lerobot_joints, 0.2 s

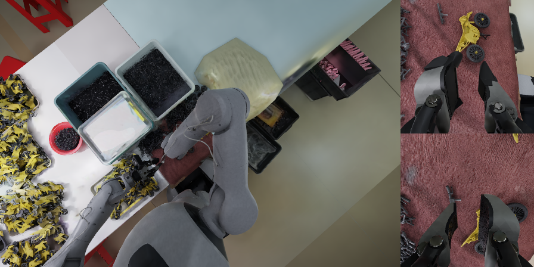R joints -146 58 114 -125 153 8 -47, 272 -238 62, 6 -17 -98, -97 -25 -2, 21. L joints 33 -47 0 -102 27 -28 -10, 262 -48 113, -12 -91 -41, -94 -3 34, 15. Camera 206 -293 930, 4 -3 -100, -64 -77 0
{"right_j1.pos": -146.0, "right_j2.pos": 58.3, "right_j3.pos": 114.4, "right_j4.pos": -125.2, "right_j5.pos": 153.1, "right_j6.pos": 8.3, "right_j7.pos": -46.9, "right_grip.pos": 17, "left_j1.pos": 33.0, "left_j2.pos": -47.2, "left_j3.pos": 0.2, "left_j4.pos": -101.7, "left_j5.pos": 27.0, "left_j6.pos": -27.7, "left_j7.pos": -9.7, "left_grip.pos": 13}

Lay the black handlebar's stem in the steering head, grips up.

{"right_j1.pos": -140.8, "right_j2.pos": 51.0, "right_j3.pos": 107.7, "right_j4.pos": -127.5, "right_j5.pos": 149.0, "right_j6.pos": 10.4, "right_j7.pos": -43.7, "right_grip.pos": 22, "left_j1.pos": 31.0, "left_j2.pos": -51.4, "left_j3.pos": 0.5, "left_j4.pos": -103.7, "left_j5.pos": 24.5, "left_j6.pos": -20.4, "left_j7.pos": -17.6, "left_grip.pos": 12}
